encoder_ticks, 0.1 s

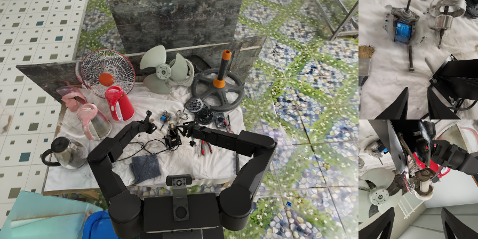R joints -67 38 95 -95 75 7 0, 508 -31 226, 54 76 -37, -57 65 51, 60. L joints 59 -30 -83 58 88 -12 -36, 576 144 96, 33 -54 -78, -53 -79 32, 24. Camera -92 1 1385, 49 -2 -87, -6 -100 -1
1286,2483,3132,972,2903,2131,2043,60,2722,1702,1103,2704,3045,1914,1637,24

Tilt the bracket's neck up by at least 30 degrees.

1284,2486,3130,969,2904,2132,2045,62,2722,1702,1103,2704,3045,1914,1637,25
